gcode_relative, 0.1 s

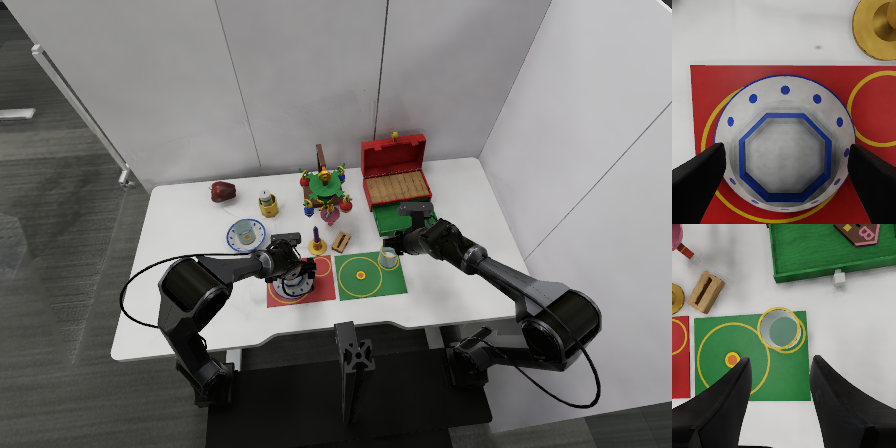R 272 -183 172, 46 12 -88, 2 -99 -13, 42. L 271 119 40, 25 1 -97, 4 -100 0, 87. Camera -181 10 975, 55 -2 -84, -7 -100 -1

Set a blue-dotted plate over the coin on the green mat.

T1 G91 G1 X0.0 Y0.0 Z0.0 A0.0 B0.0 C0.0 S42.6
T2 G91 G1 X0.3 Y0.2 Z0.1 A0.0 B0.0 C0.0 S87.3
